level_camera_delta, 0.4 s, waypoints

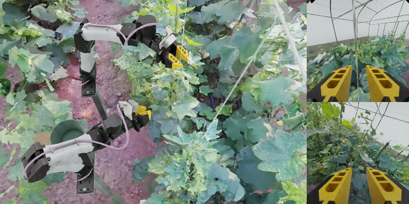R -48 1056 493, 77 14 62, 62 -39 -68, 31. L 96 818 585, 76 1 -65, -65 0 -76, 31. Camera 2046, -1 89 45, 100 2 0

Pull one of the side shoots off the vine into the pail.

R527475520477476468499 L506507498501499502469
